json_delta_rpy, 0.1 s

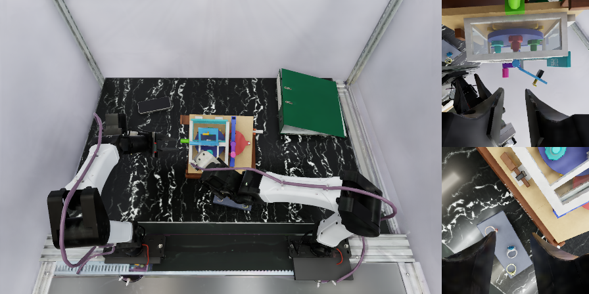R 191 19 125, 59 37 -72, 73 -63 27, 43. L 295 178 192, 40 -72 -56, 79 -4 61, 28. Camera -178 10 968, 51 1 -86, 0 -100 -1

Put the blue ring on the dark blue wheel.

{"right": {"position": {"x": -6.7, "y": -9.0, "z": -5.7}, "rotation": {"roll": -1.7, "pitch": 3.1, "yaw": 1.2}, "grip": 0.48}}
